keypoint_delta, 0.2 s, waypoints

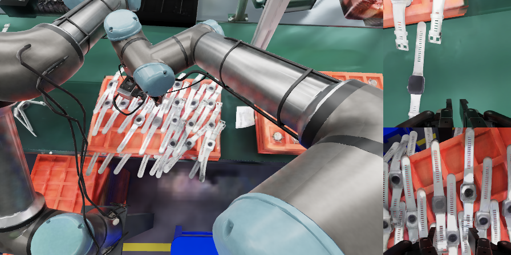R -147 610 362, 1 100 0, -90 1 44, 50. L -323 656 707, 0 100 0, -98 0 20, 15. Camera 755, 0 92 39, 100 0 0

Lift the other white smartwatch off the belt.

R517495500504500498496500502 L521509490464500510536499491
